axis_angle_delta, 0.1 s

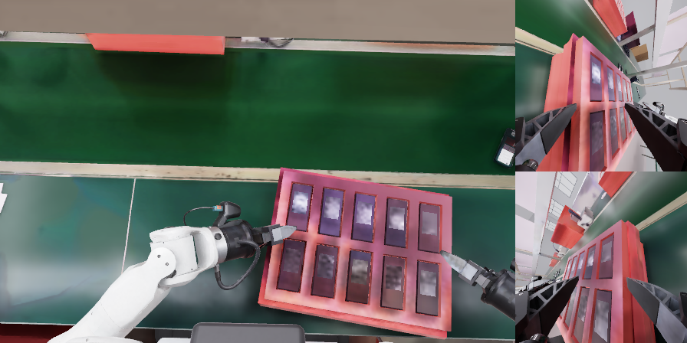R 222 -426 175, 64 59 -49, 1 -65 -76, 80. L 274 -52 179, 32 -81 -50, -12 -55 82, 80. Camera 97 -10 1067, 34 1 -94, 3 -100 0

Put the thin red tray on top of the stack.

right position: -0.1 -0.3 -0.2; rotation: -0.87 0.46 -0.17 0.6
left position: 0.0 0.4 -0.2; rotation: 0.89 0.19 0.41 0.6
